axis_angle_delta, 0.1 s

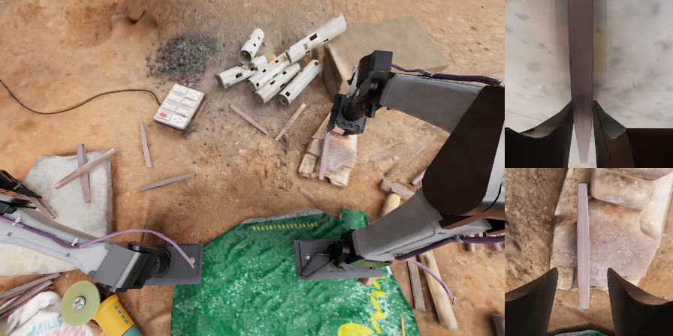R 380 -299 157, 37 -11 -92, -28 -96 0, 51. L 196 717 65, 7 7 -100, 81 -59 1, 19. Camera 51 -1 676, 36 -2 -93, -3 -100 1

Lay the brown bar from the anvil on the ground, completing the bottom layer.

right position: 0.0 0.0 0.0; rotation: -0.19 -0.11 0.98 0.1; gripper: 5.0
left position: 0.6 -1.5 5.1; rotation: 0.68 -0.37 -0.63 2.7; gripper: 0.0
